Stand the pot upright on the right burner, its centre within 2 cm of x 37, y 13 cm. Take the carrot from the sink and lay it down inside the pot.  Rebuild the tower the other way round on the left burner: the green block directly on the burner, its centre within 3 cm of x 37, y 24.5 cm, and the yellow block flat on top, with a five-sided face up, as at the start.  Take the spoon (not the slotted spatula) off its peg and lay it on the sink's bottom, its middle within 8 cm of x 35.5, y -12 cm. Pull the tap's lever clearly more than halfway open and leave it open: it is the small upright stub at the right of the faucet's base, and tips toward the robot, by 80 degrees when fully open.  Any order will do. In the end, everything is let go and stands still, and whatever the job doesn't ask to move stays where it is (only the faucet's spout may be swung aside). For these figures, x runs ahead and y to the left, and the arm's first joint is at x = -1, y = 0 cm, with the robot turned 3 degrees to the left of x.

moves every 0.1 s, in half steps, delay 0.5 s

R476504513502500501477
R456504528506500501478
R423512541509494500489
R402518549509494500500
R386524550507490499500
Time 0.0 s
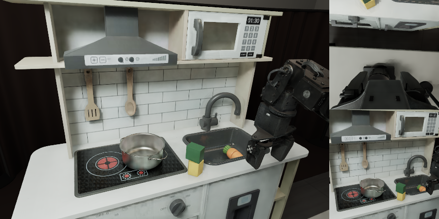C522 R551557330498600509409502458050

R382526555508492497500
R380530554508494497500
R380530554508496497500
R382530555510496498500
R382532555509496500500
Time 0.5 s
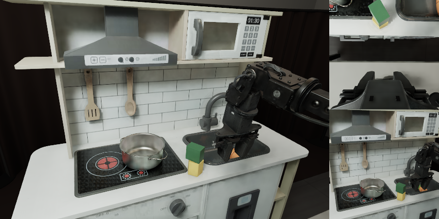C522 R535560338496599515407502462029

R384534554507498499500
R386534555508498497500
R405532546506498496500
R423530537504498495500
R445522527
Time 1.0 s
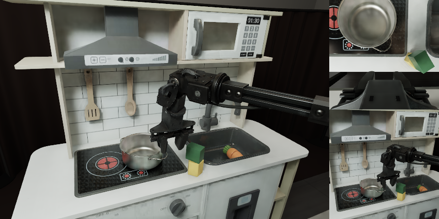C522 R505565352495597524407504463029

R459518521504500497500
R482512511
R495506506
R500502504
hold
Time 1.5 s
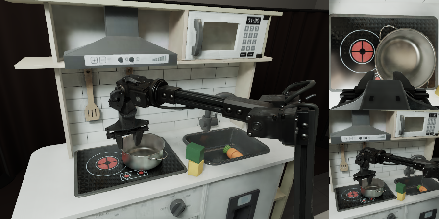C522 R482570363494595529407506463029

hold
hold
hold
hold
hold
